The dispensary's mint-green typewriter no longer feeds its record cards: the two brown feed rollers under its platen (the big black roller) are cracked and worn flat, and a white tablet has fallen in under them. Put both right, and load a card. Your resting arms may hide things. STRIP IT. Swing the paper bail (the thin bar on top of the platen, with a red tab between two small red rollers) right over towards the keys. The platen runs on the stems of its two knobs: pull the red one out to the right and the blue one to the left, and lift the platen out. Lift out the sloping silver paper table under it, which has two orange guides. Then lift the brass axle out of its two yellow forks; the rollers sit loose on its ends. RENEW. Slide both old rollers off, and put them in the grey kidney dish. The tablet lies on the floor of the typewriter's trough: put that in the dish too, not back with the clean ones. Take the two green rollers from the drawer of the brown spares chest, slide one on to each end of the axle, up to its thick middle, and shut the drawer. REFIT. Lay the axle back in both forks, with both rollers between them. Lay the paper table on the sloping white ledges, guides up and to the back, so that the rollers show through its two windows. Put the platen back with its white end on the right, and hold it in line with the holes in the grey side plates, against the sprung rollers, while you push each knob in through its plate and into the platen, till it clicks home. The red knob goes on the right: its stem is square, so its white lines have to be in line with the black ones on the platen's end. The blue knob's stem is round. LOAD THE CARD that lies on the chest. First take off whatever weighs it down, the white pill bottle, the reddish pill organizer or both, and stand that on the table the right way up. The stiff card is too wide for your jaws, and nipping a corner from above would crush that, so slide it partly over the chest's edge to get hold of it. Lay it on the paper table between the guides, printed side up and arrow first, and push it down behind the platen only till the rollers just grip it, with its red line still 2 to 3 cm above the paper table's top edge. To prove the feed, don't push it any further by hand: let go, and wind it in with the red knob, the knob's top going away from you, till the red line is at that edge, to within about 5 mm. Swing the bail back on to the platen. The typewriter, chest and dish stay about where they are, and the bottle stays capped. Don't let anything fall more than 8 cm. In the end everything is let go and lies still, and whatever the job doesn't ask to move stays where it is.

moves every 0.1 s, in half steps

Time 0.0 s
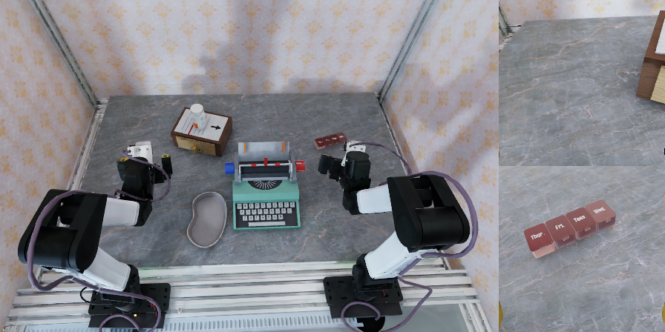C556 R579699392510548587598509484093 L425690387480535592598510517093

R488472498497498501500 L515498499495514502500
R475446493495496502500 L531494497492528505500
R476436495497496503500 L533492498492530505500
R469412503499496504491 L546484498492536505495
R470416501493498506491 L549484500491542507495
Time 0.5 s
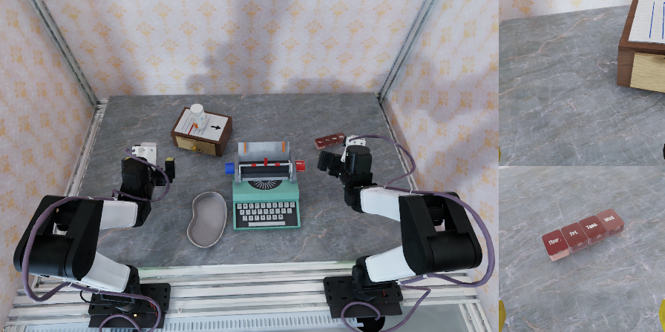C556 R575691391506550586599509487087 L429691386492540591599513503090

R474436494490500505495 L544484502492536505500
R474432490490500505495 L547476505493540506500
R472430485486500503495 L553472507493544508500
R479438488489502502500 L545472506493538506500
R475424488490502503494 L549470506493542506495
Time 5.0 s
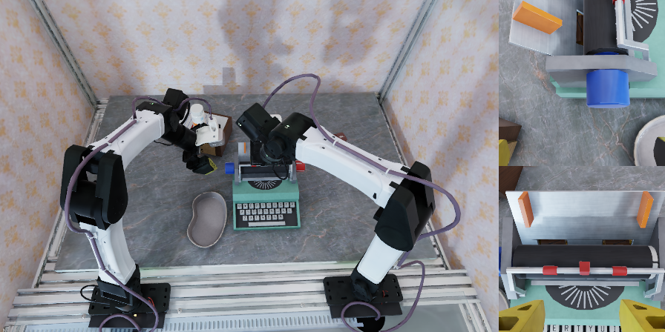C556 R516668372497587549600501504042 L479682382563577506505504400081

L509498488493504497500
L503498493
hold
hold
hold
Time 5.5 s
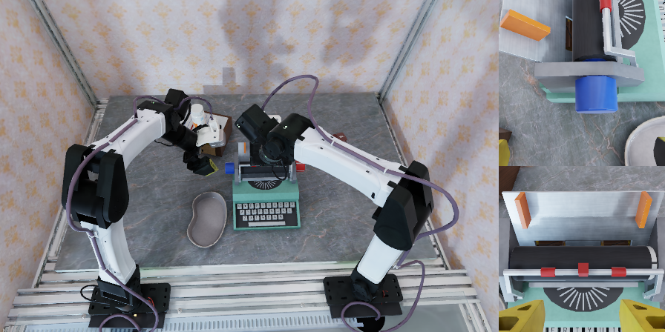C556 R516668373498587550600500503042 L480682380564576503503501400081

hold
hold
R505520510 L514518497
R507538520 L525532490500498500500
R508542523498502499500 L528536489
R504536527 L525544490
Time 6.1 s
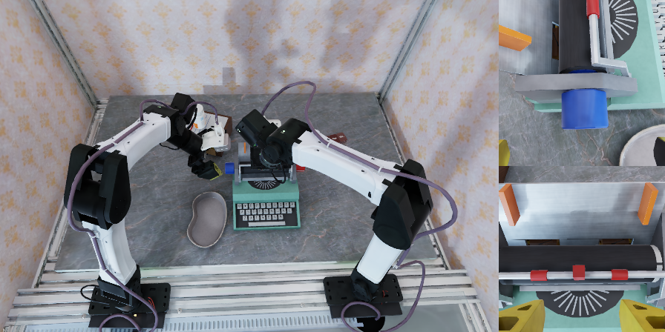C556 R517674374500587549600499502042 L484685378565576500501500400081

R500530528 L520538499502492501500
R500528523 L518538503502492501500
R499524519 L514534503501492503500
R499520519 L510530508503492503500
R500518517 L507530509503492503500
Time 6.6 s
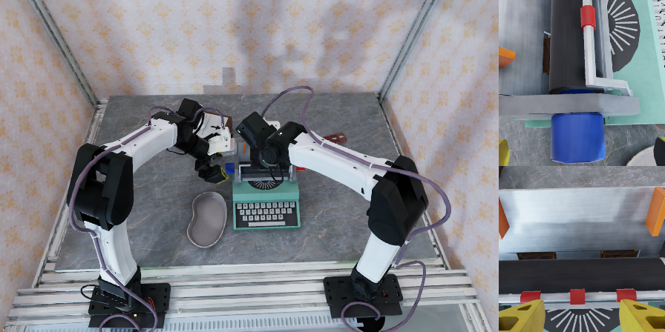C556 R517679377500587550600499501042 L488688377566575501501500400081

R500518517 L504534506500492504500
R501518515 L504536506500494504500
R499520515 L504536506500494504500
R500516511 L502534505502494505500
R499512508 L499528504502494505500
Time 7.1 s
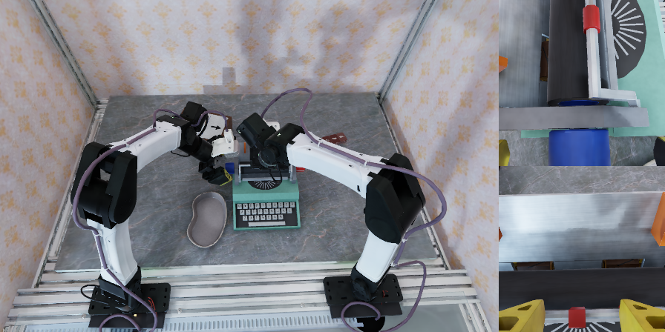C556 R517681379500586551600499501042 L490690377566575501501500400081

R500508504 L494524504502494505500
R500504504 L493520506502494507500
R501506503 L492522505500492506500
R501506503 L492522505500492506500
R501504503 L492518503500494504500
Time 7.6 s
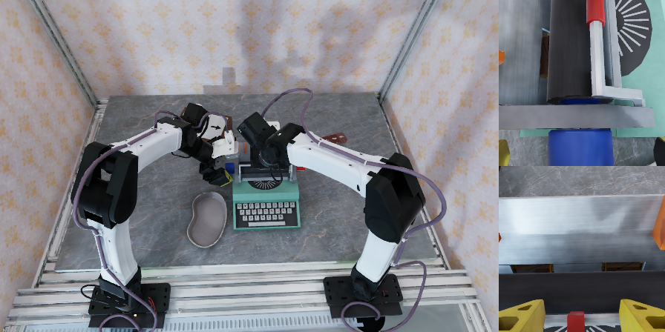C556 R517682380500586550600500501042 L490692377565576502503500400081

R500504500 L495512502
L499504504
hold
hold
hold
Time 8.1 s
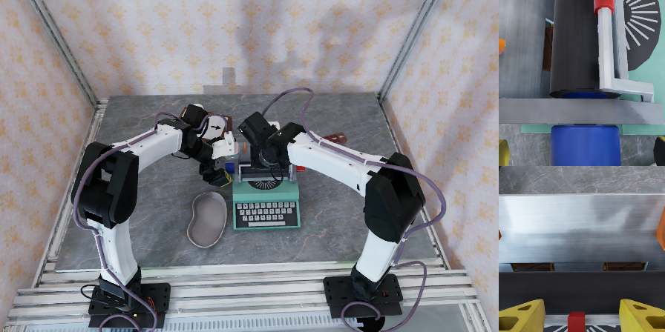C556 R517682379499587549600500502042 L489693378564577504505501400081

hold
R500500500501500498495
R500500500500500500495
R500500500500500500495
R500498500500500500495
R500498500500500500495
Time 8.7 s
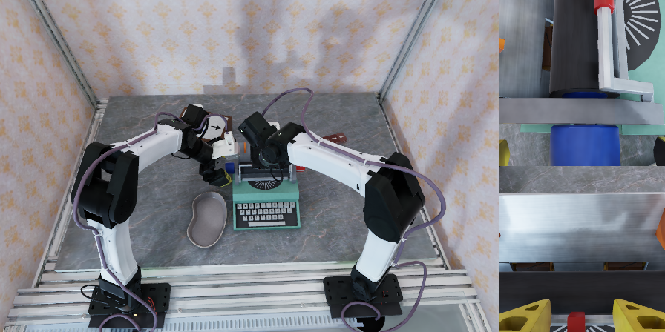C556 R517682379499587549600500503034 L489693378564577504505501400081

R500498500500500500495
R500498500500500500495
R500498500500500500495
R500498500500500500495
R500498500500500500495
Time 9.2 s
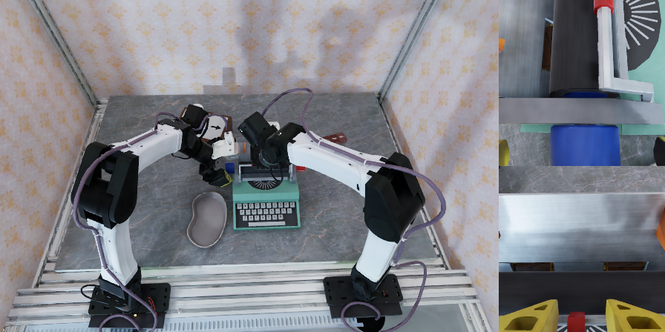C556 R517682379499587549600500503025 L489693378564577504505501400081

R500498500500500500495
R500498500500500500495
R500498500500500500495
R500498500500500500495
R500498500500500500495
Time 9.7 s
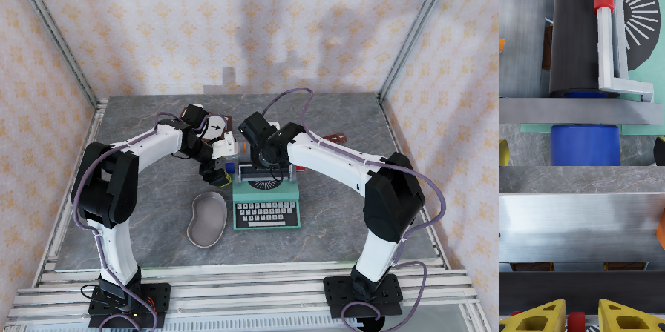C556 R517682379499587549600500503017 L489693378564577504505501400081

R500498500500500500495
R500498500500500500495
R500498500500500500495
R502498501501500498495
R504498501501502498495
